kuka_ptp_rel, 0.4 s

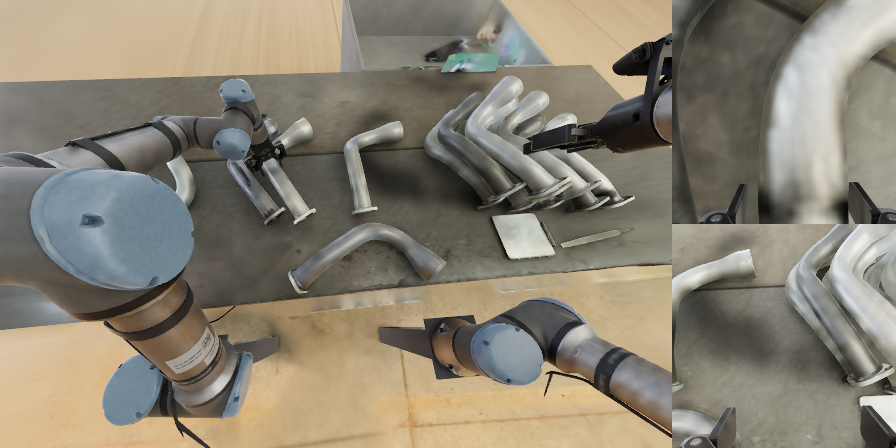R joints -73 -53 -111 -78 80 16, 372 -455 426, 49 -2 -87, -2 -100 1, 88. L joints -95 -118 -92 -58 87 -33, 633 183 77, 2 -5 -100, 46 -88 6, 72. Camera 81 -3 749, 42 -6 -91, -7 -100 3

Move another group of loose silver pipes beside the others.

L: PTP_REL {A1 -5.15, A2 -1.72, A3 8.84, A4 -7.18, A5 0.03, A6 0.14}
L: GRIP(87.6)
